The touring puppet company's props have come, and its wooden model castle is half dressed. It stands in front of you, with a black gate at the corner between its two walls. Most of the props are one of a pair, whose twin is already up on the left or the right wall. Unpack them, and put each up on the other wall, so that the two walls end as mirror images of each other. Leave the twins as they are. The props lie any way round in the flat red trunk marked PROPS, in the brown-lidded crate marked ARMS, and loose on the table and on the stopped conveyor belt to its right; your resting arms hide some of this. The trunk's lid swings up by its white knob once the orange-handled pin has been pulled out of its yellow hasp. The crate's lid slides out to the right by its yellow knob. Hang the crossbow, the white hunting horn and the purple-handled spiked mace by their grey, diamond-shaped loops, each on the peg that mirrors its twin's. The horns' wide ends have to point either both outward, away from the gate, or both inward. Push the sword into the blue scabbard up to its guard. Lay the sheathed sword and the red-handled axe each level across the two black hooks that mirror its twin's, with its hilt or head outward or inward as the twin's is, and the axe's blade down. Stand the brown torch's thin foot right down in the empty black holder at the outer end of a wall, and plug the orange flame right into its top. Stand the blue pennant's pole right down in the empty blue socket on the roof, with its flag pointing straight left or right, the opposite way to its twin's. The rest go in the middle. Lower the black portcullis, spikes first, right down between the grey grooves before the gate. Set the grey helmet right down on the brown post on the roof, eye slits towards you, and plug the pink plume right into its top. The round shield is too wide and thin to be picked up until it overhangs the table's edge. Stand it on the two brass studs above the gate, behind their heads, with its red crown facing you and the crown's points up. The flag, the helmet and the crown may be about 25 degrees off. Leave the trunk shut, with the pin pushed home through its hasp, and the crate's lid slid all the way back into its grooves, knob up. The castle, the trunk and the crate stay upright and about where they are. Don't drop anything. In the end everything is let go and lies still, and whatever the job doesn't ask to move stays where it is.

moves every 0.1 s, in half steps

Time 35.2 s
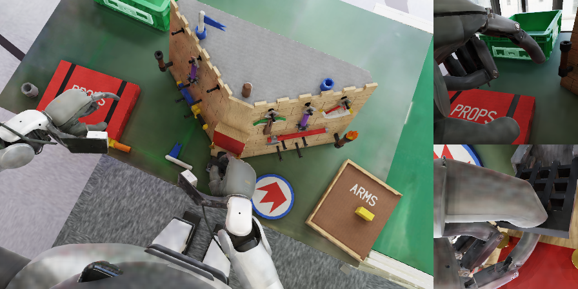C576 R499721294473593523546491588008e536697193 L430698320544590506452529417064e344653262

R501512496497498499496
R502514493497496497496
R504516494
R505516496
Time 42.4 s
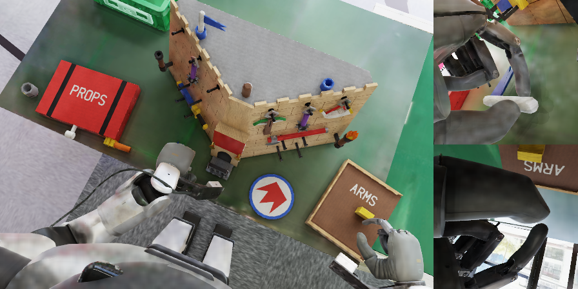C576 R583698251475590536531472591021e589664146 L477738296480598499458491410009e411694238

L503464501
L503480501
L503494501
hold
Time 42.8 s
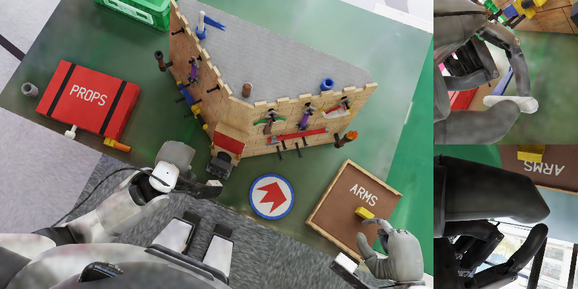C576 R583698251475590536531472591021e589665146 L477735296480598499458491410009e411694238

hold
R489500504501498508500 L505488496497504492495
R479498507498498520500 L509474495495506485495
R463496515495496535500 L508456493488510472495
R451492519495496546500 L511442490483516463495
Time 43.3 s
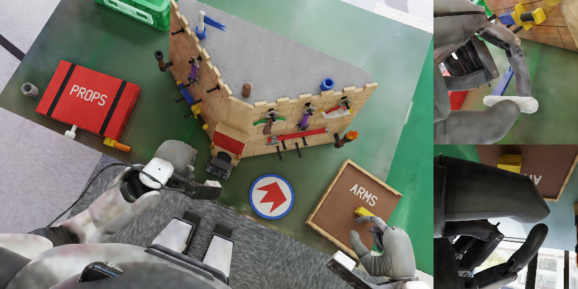C576 R577698253457584533534481592021e588667148 L480728294496600493451492413009e409695238

R441490520493494555500 L513426487481518458495
R434490522493492559500 L516416484480520452495e485500494
R432490525491492560500 L516410484481522449495e489500499
R432488525491494562500 L515408482478522448495
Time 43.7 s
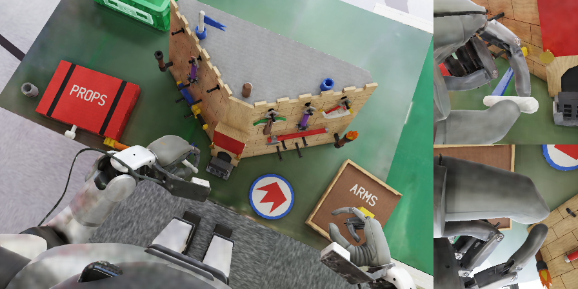C576 R564696257423558526533503594021e584675153 L484710289529592475435499424009e405695238

R432488525491494562500 L516410484479522450495
R432488523491492562500 L516410486480522452495
R432488525491490562500 L520408483477522451495
R431488526490490563500 L521404482476522449495e503500528
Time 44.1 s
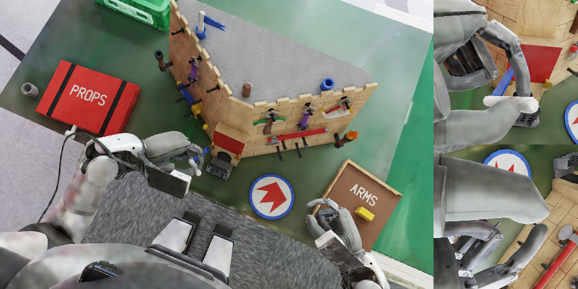C576 R549693261403517518521523595021e576684159 L488691285554570453425513435009e407695241

R431488526489492561500 L520406483477522451495e501498534
R430488524491490560500 L516412484480524454495
R430486524491490562500 L519408481477524451495
R430486524490490563500 L521408480475524451495
